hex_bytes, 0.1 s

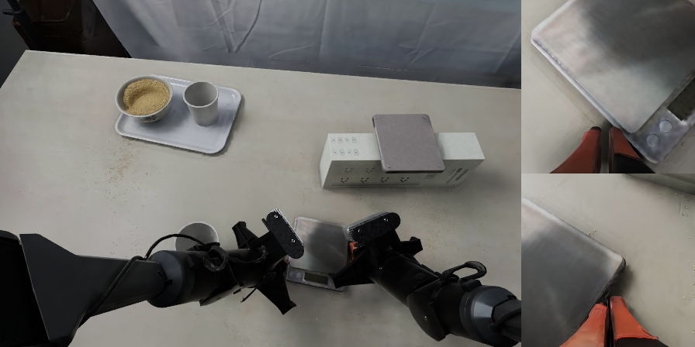R 174 624 205, -22 78 59, 92 -3 39, 2. L 36 630 180, 46 83 31, 52 3 -85, 2. Camera 642, 0 86 50, 100 0 0

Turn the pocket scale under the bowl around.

81580980E800800800FB480081F7FF7FB80180EFB4
